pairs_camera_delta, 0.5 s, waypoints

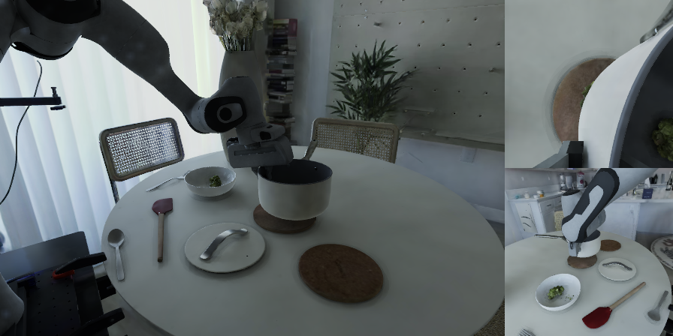R 35 24 890, 26 93 27, 81 -6 -58, 10. Camera 484, -1 -92 -38

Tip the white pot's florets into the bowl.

position x=-10 y=-18 z=+0 rotation rx=+6.7 ry=-3.7 rz=+9.4 grip=-10
